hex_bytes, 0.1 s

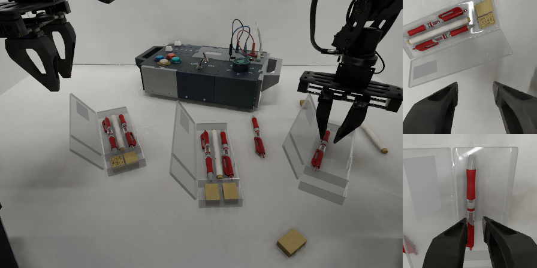R 243 270 365, 1 100 -2, 86 -2 -52, 17. L -221 139 349, 0 100 1, 4 1 -100, 39. Camera 312, 0 59 81, 100 0 0

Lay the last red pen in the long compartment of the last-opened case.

7FC7CC70C81D840761C1E8008008008008008006C9
